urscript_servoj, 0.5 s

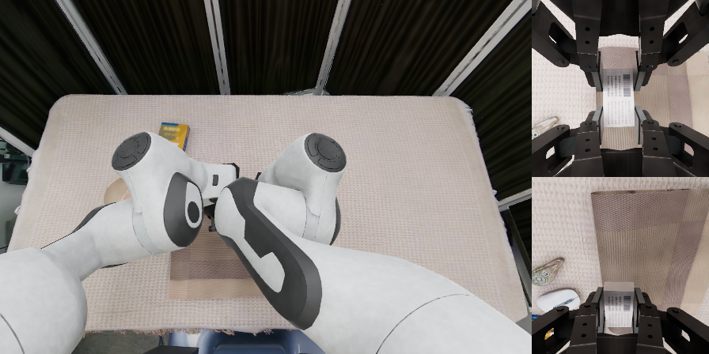R joints 25 1 1 -141 33 145 41, 436 4 159, -2 34 -94, -100 -4 0, 28. L joints -18 -2 -1 -145 -38 145 54, 434 49 153, 1 -37 -93, -100 -4 0, 28. Camera 243 -24 842, 38 0 -93, 5 -100 2
servoj([0.4315, 0.0097, 0.0176, -2.4567, 0.5801, 2.5298, 0.7187]) # right
rq_move(171) # right
servoj([-0.3134, -0.0392, -0.0251, -2.5382, -0.6633, 2.5375, 0.9481]) # left
rq_move(171) # left

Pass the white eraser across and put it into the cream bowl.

servoj([0.4253, -0.0203, 0.0090, -2.4547, 0.5528, 2.4954, 0.7331]) # right
rq_move(0) # right
servoj([-0.2837, -0.0546, -0.0068, -2.5497, -0.6003, 2.5192, 0.9764]) # left
rq_move(255) # left
